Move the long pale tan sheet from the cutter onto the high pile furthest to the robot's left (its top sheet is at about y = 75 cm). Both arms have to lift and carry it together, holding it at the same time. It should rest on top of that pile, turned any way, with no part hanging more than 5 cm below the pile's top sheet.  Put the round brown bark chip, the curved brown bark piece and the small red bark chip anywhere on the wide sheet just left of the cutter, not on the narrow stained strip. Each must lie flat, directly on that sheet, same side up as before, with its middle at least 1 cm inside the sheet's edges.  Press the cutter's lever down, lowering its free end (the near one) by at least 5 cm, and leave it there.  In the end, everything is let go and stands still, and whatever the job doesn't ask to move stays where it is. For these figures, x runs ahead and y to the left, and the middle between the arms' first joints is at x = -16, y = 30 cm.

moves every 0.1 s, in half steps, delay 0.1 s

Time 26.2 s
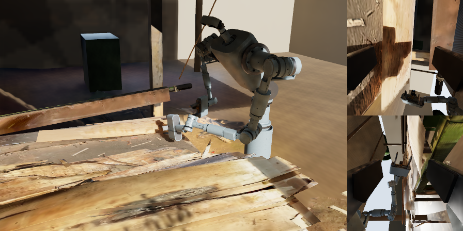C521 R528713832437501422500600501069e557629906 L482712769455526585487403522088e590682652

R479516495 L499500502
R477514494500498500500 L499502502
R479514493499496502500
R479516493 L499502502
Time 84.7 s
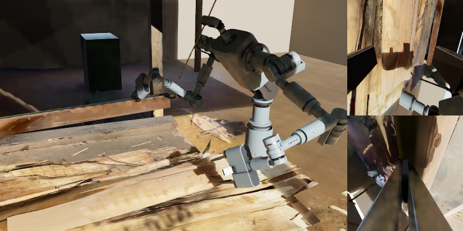C521 R427681822447570548521565427000e526682819 L540679558446550568469414539088e651621552

R502508501
R501508498
R500508500
R500508500
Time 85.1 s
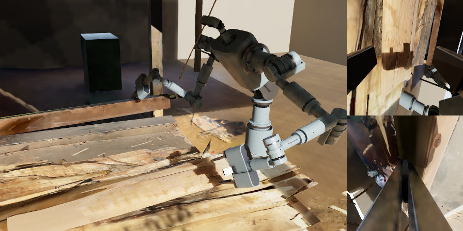C521 R427683822447570548521565427000e527682819 L540679558446550568469414539088e651621552

R500506500
R502506501
R503508499
R500508500
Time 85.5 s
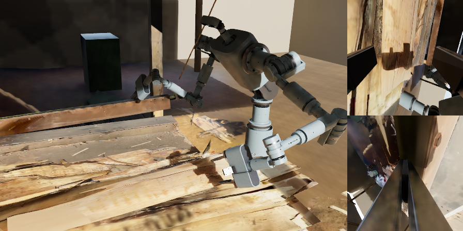C521 R427684822447570548520565427000e527682820 L540679558446550568469414539088e651621552

R500504500
hold
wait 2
R503490499500500500514
R503478497500500500507
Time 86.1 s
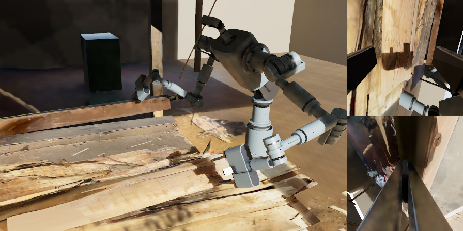C521 R427683823447570548520565427009e527682819 L540679558446550568469414539088e651621552

R502474494
R502476494
R503474492500500500534
R506476489500500500534
